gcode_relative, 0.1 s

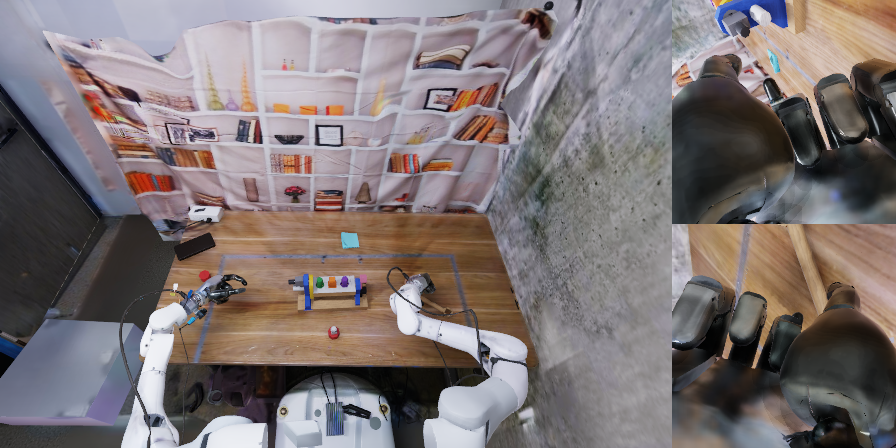R 535 -334 71, -3 -21 -98, -92 38 -6, 38, tips 41 -143 240, 43 -191 239, 36 -146 143, 59 -145 137, 72 -151 119. L 523 336 187, -2 -98 -21, 82 10 -56, 29, tips -44 154 224, -43 194 222, -21 159 126, 2 160 127, 18 171 111. Camera -65 37 1289, 62 -3 -78, -2 -100 2

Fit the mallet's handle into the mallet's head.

T1 G91 G1 X1.4 Y-4.6 Z-2.0 A-0.1 B0.5 C-1.6 S38.4
T2 G91 G1 X0.0 Y0.0 Z0.0 A0.0 B0.0 C0.0 S30.3
